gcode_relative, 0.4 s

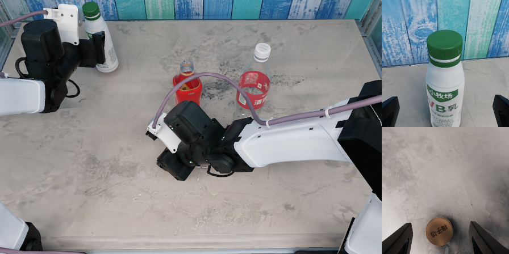R 236 52 51, 35 53 -77, 83 -55 -1, 49. L 491 250 183, 96 -11 -25, -12 -99 0, 82. Camera -114 0 700, 55 0 -83, 0 -100 0

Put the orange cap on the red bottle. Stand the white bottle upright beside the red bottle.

T1 G91 G1 X-2.5 Y0.2 Z-26.5 A-0.2 B0.1 C0.0 S49.2
T2 G91 G1 X30.9 Y-1.7 Z-21.4 A0.0 B0.3 C0.0 S82.2
